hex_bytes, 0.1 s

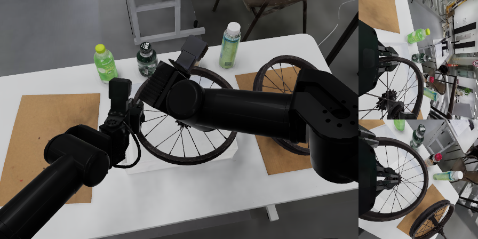R 20 719 440, 24 90 37, 83 0 -55, 9. L -128 770 457, 12 57 81, 99 0 -14, 17. Camera 892, 0 88 47, 100 0 0

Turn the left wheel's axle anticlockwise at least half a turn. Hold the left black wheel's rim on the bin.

7FC8027FF806809801FFF7FC8017FB800800800FFF
